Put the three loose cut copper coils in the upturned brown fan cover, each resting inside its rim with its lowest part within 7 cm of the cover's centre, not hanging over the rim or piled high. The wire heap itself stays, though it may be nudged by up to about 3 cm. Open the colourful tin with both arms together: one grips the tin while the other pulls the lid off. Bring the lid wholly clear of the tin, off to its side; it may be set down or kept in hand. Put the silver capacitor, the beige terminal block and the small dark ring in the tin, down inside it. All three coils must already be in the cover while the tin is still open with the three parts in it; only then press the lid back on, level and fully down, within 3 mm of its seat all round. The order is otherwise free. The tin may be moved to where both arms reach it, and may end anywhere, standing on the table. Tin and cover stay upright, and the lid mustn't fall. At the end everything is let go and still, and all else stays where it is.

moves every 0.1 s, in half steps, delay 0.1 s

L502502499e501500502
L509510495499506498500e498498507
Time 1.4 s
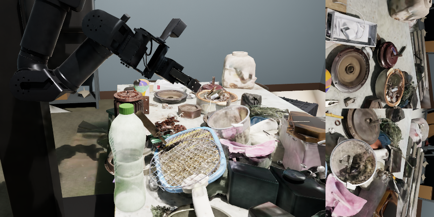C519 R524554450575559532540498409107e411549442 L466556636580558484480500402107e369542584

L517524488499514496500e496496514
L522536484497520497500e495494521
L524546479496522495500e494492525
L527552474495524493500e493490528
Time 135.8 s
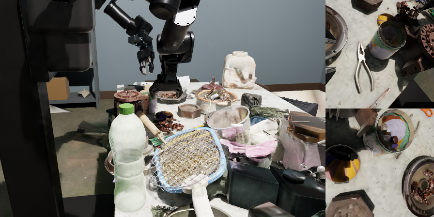C519 R503593539493586550599500515097e503490448 L480581613510581442416537539034e413487649

hold
hold
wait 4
R498528511
R495556523
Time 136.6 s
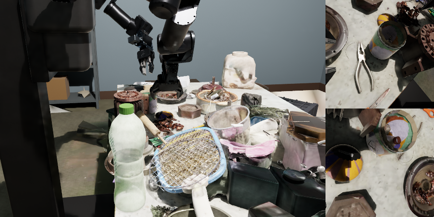C519 R503594538493587549599499515097e502491448 L480581613510581442416537539034e413487649

R490550519
R488550519
R495560527
R490548520
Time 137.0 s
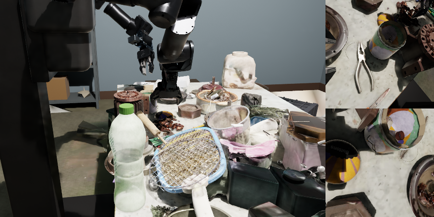C519 R503603543493587549599499515097e502497454 L480581613510581442416537539034e413487649

R488550521
R492558532
R489550527
R487534517
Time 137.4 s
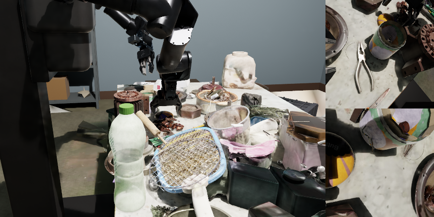C519 R502613548493587549599499515097e500505460 L480581613510581442416537539034e413487649

R495520510
R494514506e490524501
R495508504501500502460e492518496
R495504504501502502460
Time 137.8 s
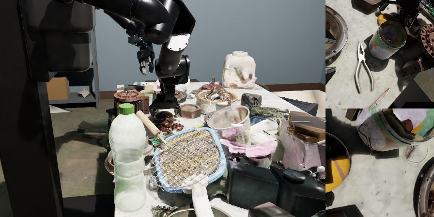C519 R501617550492587549599500516093e498509463 L480581613510581442416537539034e413487649

R499502503500500500460
R499502503500500500460
R498502501500500500460
R498502501500500500460
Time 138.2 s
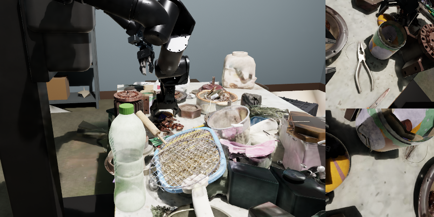C519 R501617550492587549599500516087e498509462 L480581613510581442416537539034e413487649

R498462501
R498424501
R509400507
R513398506
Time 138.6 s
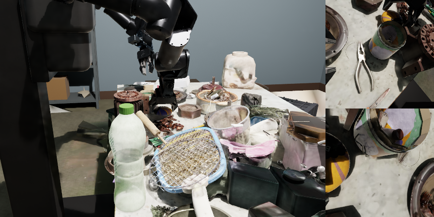C519 R500609549491587548599501516087e500504460 L480581613510581442416537539034e413487649

R510400505
R508400506
R508438506
R508476506
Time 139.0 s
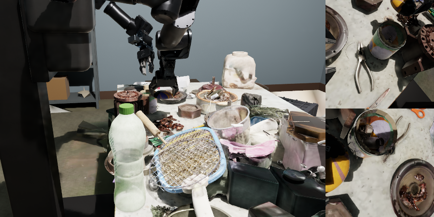C519 R500590550491587549599501516087e503493456 L480581613510581442416537539034e413487649

hold
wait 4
R491500510504502501490e501502502
R466500535513504500490e501506515
R435498561520506502490e501510532
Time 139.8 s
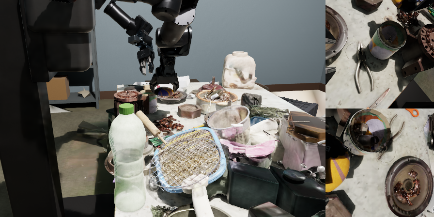C519 R500588552494585552599499514087e503492456 L480581613510581442416537539034e413487649

R414498573523510505490e498514543
R415498566521516505490e497516546
R429500546516516503490e497514539
R454502525510510503490e497508527
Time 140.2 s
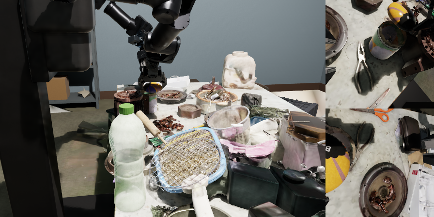C519 R487587566499576565600499503087e503494463 L480581613510581442416537539034e413487649

R477504508e498504511
R494504500
hold
hold
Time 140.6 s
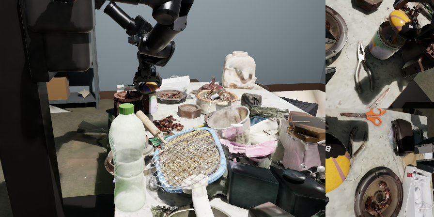C519 R482587568500574567600500500087e503495466 L480581613510581442416537539034e413487649

hold
R498518505
R500534511
R496528508
R494510508
R498500513e495522498
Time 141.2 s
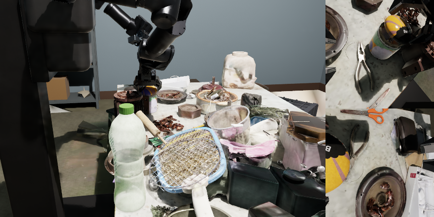C519 R482591569500574567600500500087e502498467 L480581613510581442416537539034e413487649

R500500517e492526496
R500498517
R500506511488500502490
R498510507477500500490
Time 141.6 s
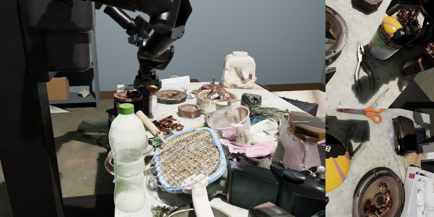C519 R482592571500576565600500499087e501501469 L480581613510581442416537539034e413487649

R500506511474498499490e495498546
R501508508472498499490e491504546
R501506510485500501490
R499504509
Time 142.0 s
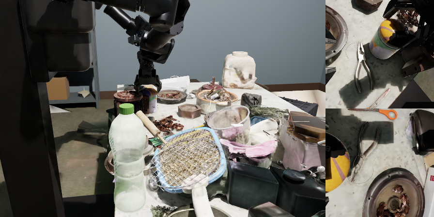C519 R482595571500587550600500500087e500500476 L480581613510581442416537539034e413487649

R500510500
R499510498e493528487
R499514498e491534486
R497514497
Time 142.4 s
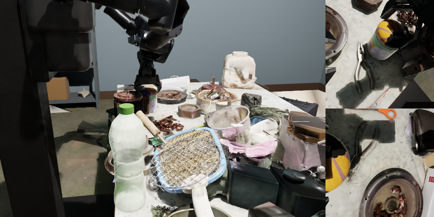C519 R482595572500586550600499501087e499502477 L480581613510581442416537539034e413487649

R497512492
R498506494
R499504496
R499504496
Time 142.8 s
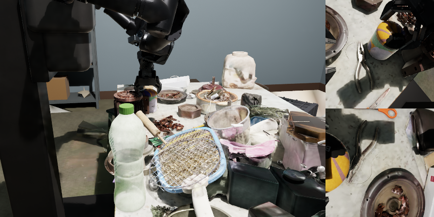C519 R482597572500586550600500500087e499505476 L480581613510581442416537539034e413487649

R499504496
R499504496
R499504496
R499504496
R499504496
R499504496
R499504496
R499504496
R499504496
R499502496
R499500496
R499500496500500500518
R499500498500500500518e497510492
R500500500500500500515e498510494
R500496506503502501505
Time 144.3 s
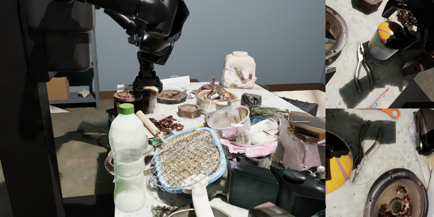C519 R482597571500587549600500500101e498506476 L480581613510581442416537539034e413487649

R501496504
R501494504
R502494506
R503472501
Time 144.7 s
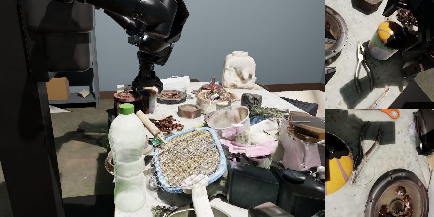C519 R482598571500587549600501500104e498506475 L480581613510581442416537539034e413487649

R503448497
R507424495
R509414495
R509410497
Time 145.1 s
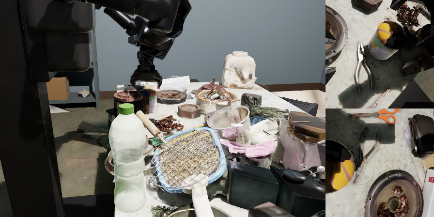C519 R481588569499587549600502500104e500502472 L480581613510581442416537539034e413487649

R511410496e512464479
R511442500e505482485
R506474506
R501494504
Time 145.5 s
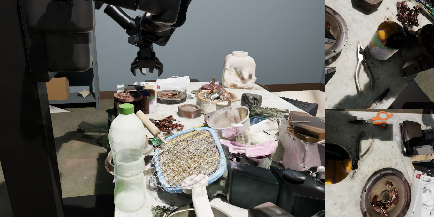C519 R482576567499587550600501500104e502496469 L480581613510581442416537539034e413487649

R501494504
R501494504
R501494504
R503494503
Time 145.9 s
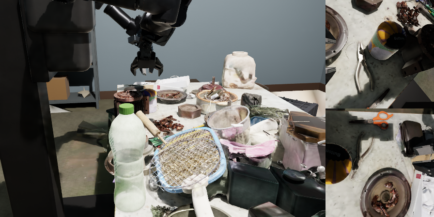C519 R482576567500587550600501500104e502496469 L480581613510581442416537539034e413487649

R503494503
R503496503
R501496504
R501496504
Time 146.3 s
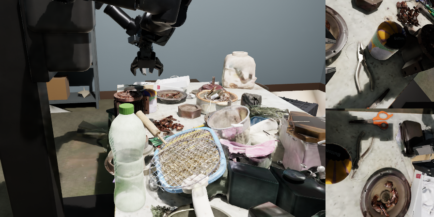C519 R482575567500587550600501500104e502496468 L480581613510581442416537539034e413487649

R501496504
R501496504
R501496504
R501496504
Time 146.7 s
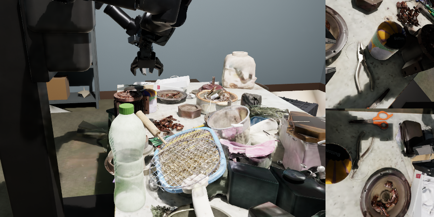C519 R482575567500587550600501500104e502496468 L480581613510581442416537539034e413487649

R501498502
done
